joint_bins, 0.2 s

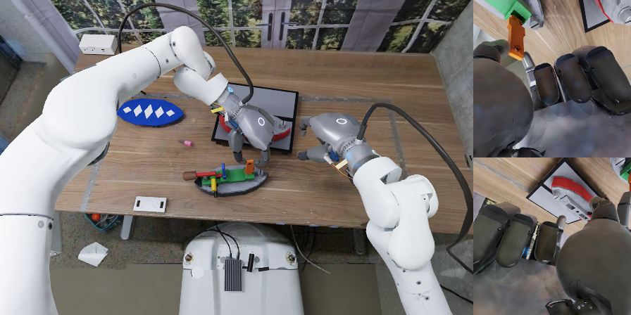R joints -70 -31 2 -154 -59 -17 63, 438 -167 252, 16 14 -98, -97 23 -12, 42, tips -71 -138 228, -69 -191 229, -31 -144 132, -12 -150 119, 3 -158 114. L joints -38 7 123 -45 31 -75 22, 431 -36 165, -14 14 -98, 5 -99 -15, 19, tips -64 150 219, -64 178 220, -29 146 128, -12 151 120, 5 160 111. Camera 121 -9 855, 42 1 -91, 0 -100 -2

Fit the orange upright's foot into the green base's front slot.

128 128 128 128 128 128 128 119 128 128 128 128 128 128 128 128 128 128 128 128 128 128 128 128 128 129 128 128 128 128 0 128 128 128 128 128 128 128 128 128 128 128 128 128 128 128
